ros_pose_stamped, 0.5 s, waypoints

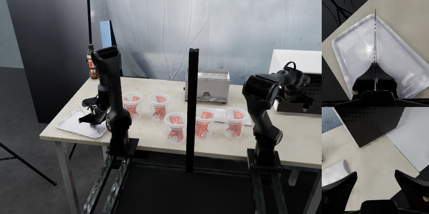R 200 -428 193, 49 -30 -81, -52 -85 0, 100. L 154 492 17, 32 50 -80, 66 -73 -19, 1. Camera -966 -34 836, 85 14 -52, 16 -99 0
right_pose: {position: {x: 0.2001, y: -0.4284, z: 0.1927}, orientation: {x: 0.917, y: -0.258, z: 0.293, w: 0.083}}
right_gripper: {position: 0.0998}
left_pose: {position: {x: 0.1544, y: 0.4919, z: 0.0168}, orientation: {x: -0.896, y: -0.316, z: -0.246, w: 0.193}}
left_gripper: {position: 0.0010}

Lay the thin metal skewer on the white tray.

right_pose: {position: {x: 0.2001, y: -0.4287, z: 0.1926}, orientation: {x: 0.917, y: -0.258, z: 0.294, w: 0.082}}
right_gripper: {position: 0.0429}
left_pose: {position: {x: 0.1537, y: 0.4910, z: 0.0157}, orientation: {x: -0.898, y: -0.316, z: -0.242, w: 0.190}}
left_gripper: {position: 0.0120}
